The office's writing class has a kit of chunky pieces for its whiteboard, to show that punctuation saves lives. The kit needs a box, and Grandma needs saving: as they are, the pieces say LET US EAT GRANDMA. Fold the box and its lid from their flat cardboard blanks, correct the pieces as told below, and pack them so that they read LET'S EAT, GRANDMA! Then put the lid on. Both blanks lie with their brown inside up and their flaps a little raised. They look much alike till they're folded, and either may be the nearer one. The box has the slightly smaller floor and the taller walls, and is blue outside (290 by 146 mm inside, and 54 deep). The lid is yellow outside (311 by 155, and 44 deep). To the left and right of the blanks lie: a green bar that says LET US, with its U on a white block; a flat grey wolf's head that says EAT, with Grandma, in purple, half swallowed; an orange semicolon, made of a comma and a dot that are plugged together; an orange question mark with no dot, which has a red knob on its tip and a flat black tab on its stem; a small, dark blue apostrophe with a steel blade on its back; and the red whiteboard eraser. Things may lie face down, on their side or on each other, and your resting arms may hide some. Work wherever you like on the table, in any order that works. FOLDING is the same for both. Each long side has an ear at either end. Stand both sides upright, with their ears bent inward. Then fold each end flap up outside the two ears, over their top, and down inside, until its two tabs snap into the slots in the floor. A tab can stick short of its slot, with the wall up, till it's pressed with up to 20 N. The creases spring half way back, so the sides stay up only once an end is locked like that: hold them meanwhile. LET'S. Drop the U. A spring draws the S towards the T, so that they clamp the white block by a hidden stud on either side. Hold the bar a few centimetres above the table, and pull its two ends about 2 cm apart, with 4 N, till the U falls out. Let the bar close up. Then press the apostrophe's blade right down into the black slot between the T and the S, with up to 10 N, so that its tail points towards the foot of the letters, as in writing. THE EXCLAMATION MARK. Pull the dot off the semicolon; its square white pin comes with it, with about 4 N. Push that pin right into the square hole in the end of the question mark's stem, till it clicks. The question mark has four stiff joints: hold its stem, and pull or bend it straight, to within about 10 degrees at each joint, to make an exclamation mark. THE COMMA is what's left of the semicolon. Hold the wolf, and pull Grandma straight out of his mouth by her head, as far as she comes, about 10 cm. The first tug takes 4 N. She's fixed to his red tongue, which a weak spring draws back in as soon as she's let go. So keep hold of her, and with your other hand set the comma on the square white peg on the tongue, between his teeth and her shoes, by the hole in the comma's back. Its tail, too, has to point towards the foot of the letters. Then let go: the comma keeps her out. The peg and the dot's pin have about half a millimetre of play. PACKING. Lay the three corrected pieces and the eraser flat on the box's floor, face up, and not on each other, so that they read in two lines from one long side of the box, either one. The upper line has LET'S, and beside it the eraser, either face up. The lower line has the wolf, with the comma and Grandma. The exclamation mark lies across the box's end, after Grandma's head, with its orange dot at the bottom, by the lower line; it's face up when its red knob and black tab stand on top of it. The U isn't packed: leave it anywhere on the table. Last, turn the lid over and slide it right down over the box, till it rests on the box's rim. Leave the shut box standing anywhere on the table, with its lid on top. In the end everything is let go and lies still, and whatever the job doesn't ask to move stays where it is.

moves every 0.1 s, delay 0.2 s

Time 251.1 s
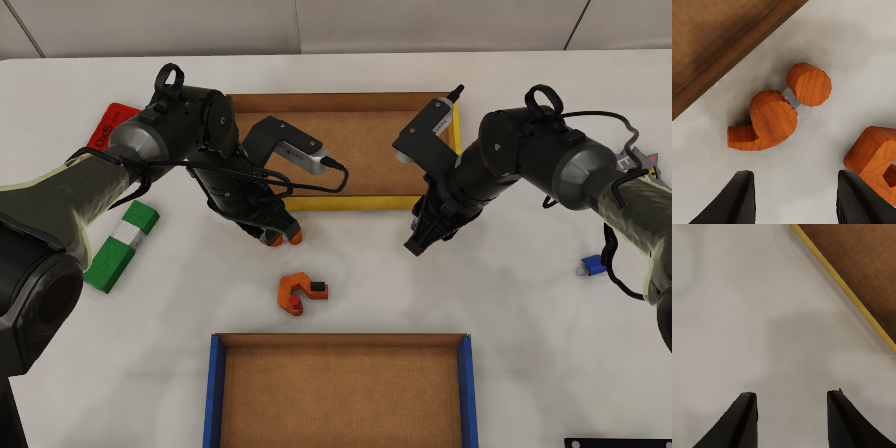C566 R522697334470595507553511584031 L478701333517598488583479449036

R427509506512464511500 L501500500488456494500
R427510503513465512500 L500500501487457495500
R450504502509477509500 L500500502487457495500
R472498503506488506500 L500499502486457495500
R488493504503497504500 L499499503486457495500
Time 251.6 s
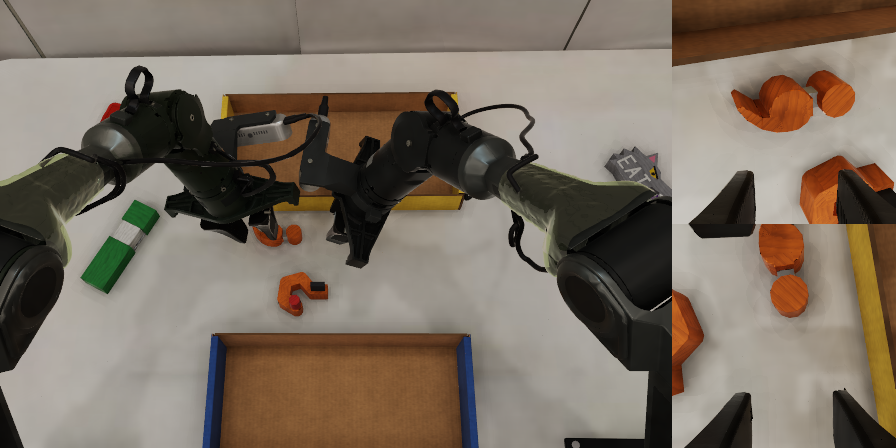C566 R495704334455590500504502600033 L476702333531594485595471513036

R494492505502500503500 L499498504485457495500
R495492505 L498498504485458495500
R495492505 L498498505485458495500
R495492505 L497498505484458495500
R495492505 L497498506483458494500
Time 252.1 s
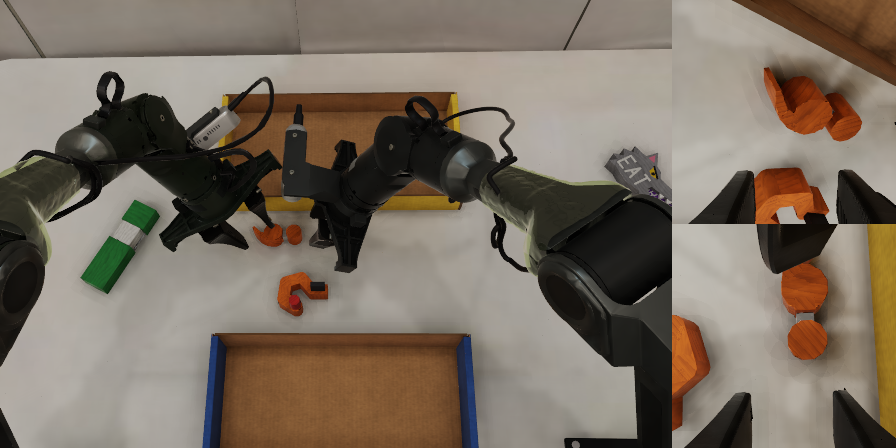C566 R494704334455589500503501600033 L475701334543589488570475567036

R495493504 L496497506483458494500
R495493504 L496496507482458494500
R496494503 L495502507482459494500
R497495504 L494509507481459494500
R497494503 L496509505487471495500
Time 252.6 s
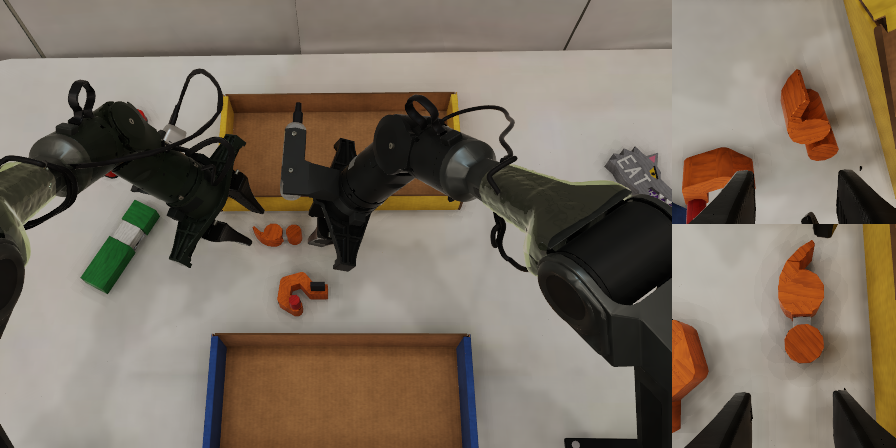C566 R494704335454589501503501600033 L473700336553585494527490596036

R498496502 L498507503493484497500
R498497502 L500505501497493499500
R498496502 L500505500498496500500
R499497502 L500505500498497500500
R499497501 L500505499498498500500
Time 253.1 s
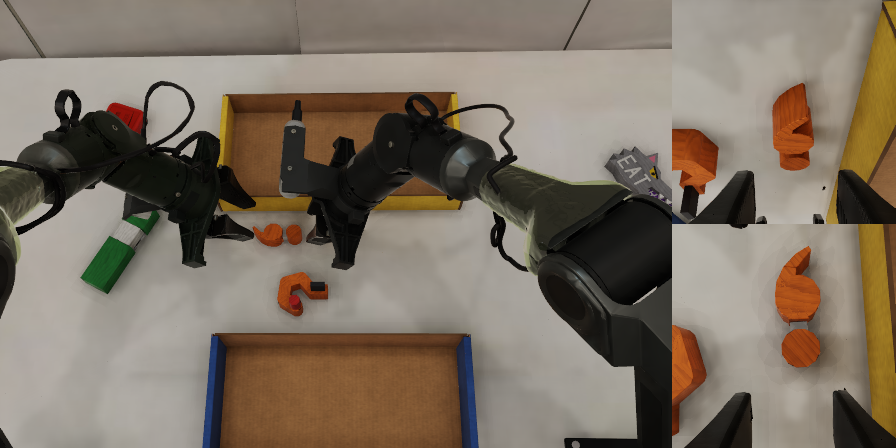C566 R493703335454589501503501600033 L472702337556583499504499600036

R499497501 L500505499
R498497501 L500505499
R498497501 L500504499
R499497501 L500505499
R499497501 L500504500
R499497501 L500503500
R498497501 L500503500
R498497501 L500503500
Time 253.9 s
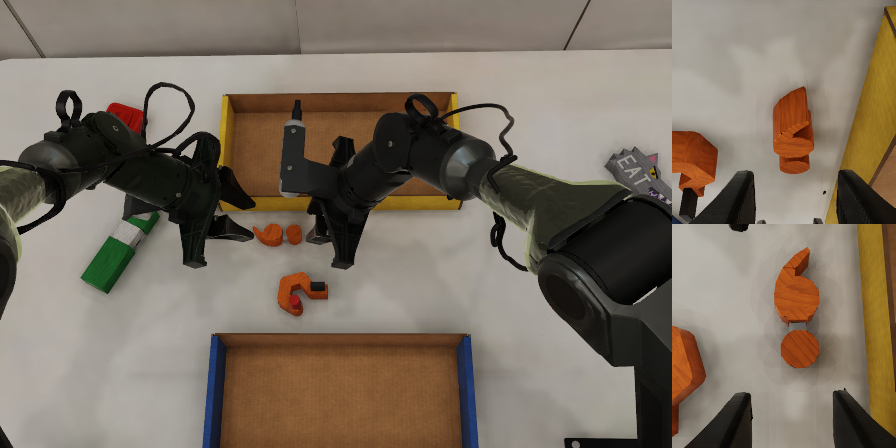C566 R493703335453588501503500600033 L472702337556583498503500600036

R499497501 L500502500
R499497501 L500503500
R499497501 L500503500
R499498501 L500503500
R499498501 L500502500
R499498501 L500502500
R499498501 L500502500
R499498501
R499498500
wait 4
R494508502500498500500 L505509500500498500500
R489516503500497500500 L509516500500496500500
R488520503500497500500 L510519500500496500500
R489521501 L512517499
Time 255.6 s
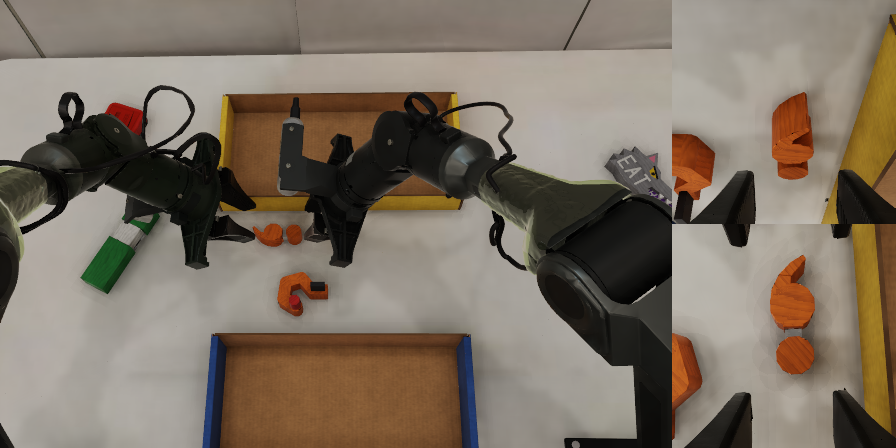C566 R491705337452588501502500600033 L473706337556583500498501600036

R490518500 L511513499
R491515500 L510511500
R493513500 L508509500
R494512500 L508508499
R494511500 L507507500
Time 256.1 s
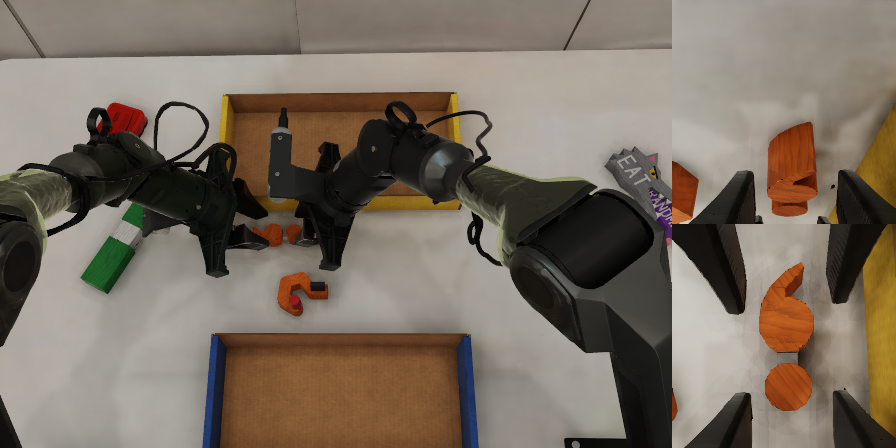C566 R488711337453588500501500600033 L476711337556583501496502600036

R495508499 L506504500
R495508499 L506504500
R495509499 L507505500
R496508499 L506504500
R497506499 L504501500
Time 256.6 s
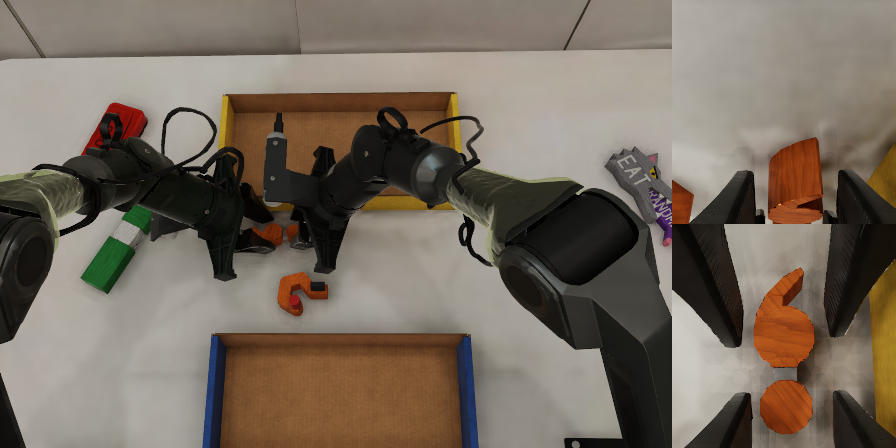C566 R487714337452588500501500600033 L478714337556583501495502600036

R498504499 L503499501
R499503499 L502499500
R499503499 L502499500
R499503499 L502499500
R499504499 L502499500
R499504499 L502499500
R499503499 L502499500
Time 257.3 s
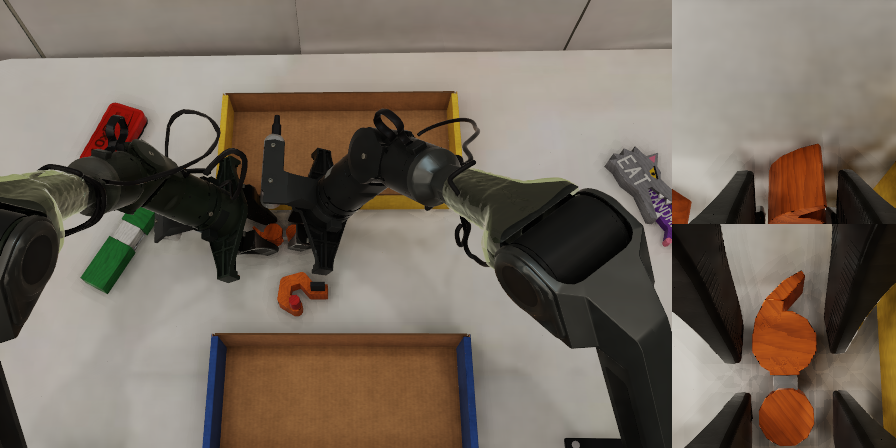C566 R486714337452588500501500600033 L478714337556583501496502600036

R499503499 L502499500
R499503499
R499504499
R499503499
R499503499
